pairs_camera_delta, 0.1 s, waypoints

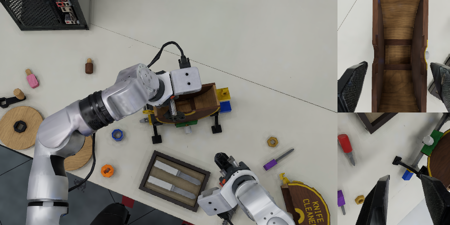R 121 110 832, -22 -30 93, -57 -73 -37, 33. L 21 -27 852, 47 18 87, 18 94 -29, 72. Camera 942, 0 -30 -95

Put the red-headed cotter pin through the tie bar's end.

R: position x=+20 y=+16 z=+13 rotation rx=-24.5 ry=+9.0 rz=-6.1 grip=+1 | L: position x=+0 y=+0 z=+1 rotation rx=-0.1 ry=+0.0 rz=+0.0 grip=+1
